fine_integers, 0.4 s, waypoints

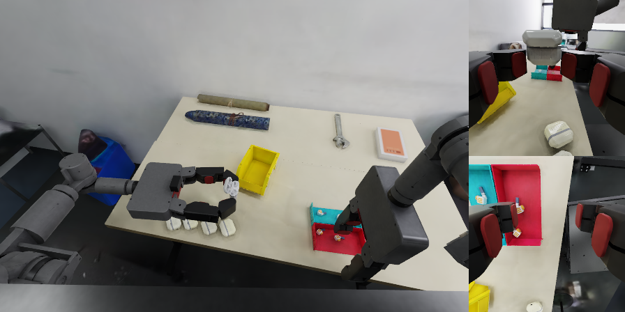R 373 -306 795, 0 0 -100, -99 13 0, 106. L 493 11 897, -6 -100 -2, -100 6 0, 37. Base. Camera 138 0 1455, 67 2 -74, 2 -100 -1
37259,-30601,79520,-20749,23557,12,10600,49341,1110,89703,11810,-12548,11497,3729,0,0,0

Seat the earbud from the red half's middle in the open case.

37256,-30613,79537,-20594,23716,37,10600,49284,1044,89869,11810,-12548,11497,2780,0,0,0
